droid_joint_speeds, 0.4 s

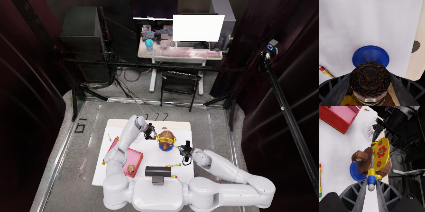R joints -47 -2 12 -134 12 14 11, 330 -132 302, 51 54 -67, 81 -4 59, 11. L joints 46 -72 -46 -54 -160 -6 78, 474 52 161, -8 -48 -87, 99 -16 0, 58. Camera -105 -16 1518, 54 3 -84, 4 -100 -1

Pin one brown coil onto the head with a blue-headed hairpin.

[0.18, -0.17, 0.13, 0.05, -0.22, 0.09, 0.43, 1.00, 0.00, 0.00, 0.00, 0.00, 0.00, 0.00, 0.00, 0.79]
